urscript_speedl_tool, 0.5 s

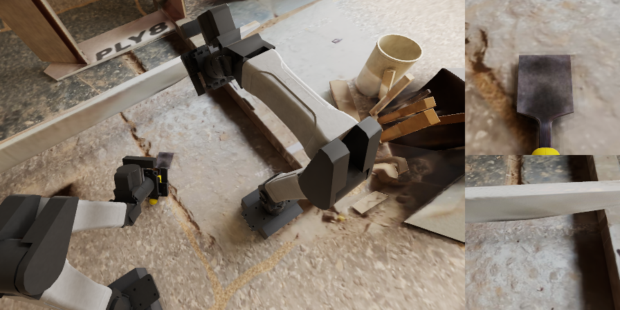R -63 444 462, -42 64 64, 83 -2 55, 73. L -273 735 269, 5 67 74, 100 0 -7, 74. Camera 753, 0 89 46, 100 0 0

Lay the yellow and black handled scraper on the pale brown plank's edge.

speedl(in_tool([0.000, 0.000, 0.000, 0.00, 0.00, 0.00]), a=5) # right
rq_move(3) # right
speedl(in_tool([0.000, 0.001, 0.000, -0.01, 0.01, 0.00]), a=5) # left
rq_move(191) # left
